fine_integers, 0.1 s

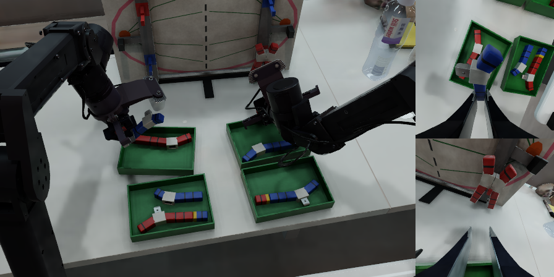R 458 -125 48, 89 -4 -45, 12 -94 33, 28. L 356 195 90, -1 -26 -97, -97 -25 8, 16. Camera -148 109 715, 60 -8 -79, -14 -99 0
45796,-12512,4803,24699,4070,15049,2831,35600,19487,9042,23153,-17751,2195,1578

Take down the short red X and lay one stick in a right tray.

48362,-14192,5264,23912,1695,16917,2954,35499,19782,6827,23366,-22480,-2472,0
